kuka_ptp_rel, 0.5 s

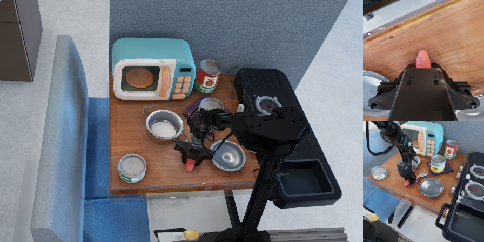R joints 10 11 36 2 43 -153, 264 44 18, -1 0 -100, 34 94 -1, 21. Camera -210 242 743, 63 -19 -76, -10 -98 17

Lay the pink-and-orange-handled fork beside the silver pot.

PTP_REL {A1 -0.13, A2 0.17, A3 0.21, A4 0.06, A5 0.48, A6 -0.20}
GRIP(0.0)
